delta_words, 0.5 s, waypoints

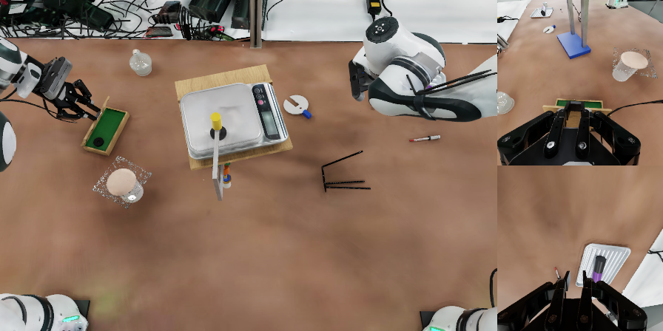R 425 891 636, 39 91 13, -2 -13 99, 30. L -482 909 596, 62 77 -14, -23 1 -97, 26. Camera 1023, -1 91 42, 100 1 0

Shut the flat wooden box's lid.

R left 39 up 31 near 94 tipaway 5 cw 1 tipleft 1 close 1 L right 17 down 8 near 3 tipaway 2 ccw 2 tipleft 12 close 26
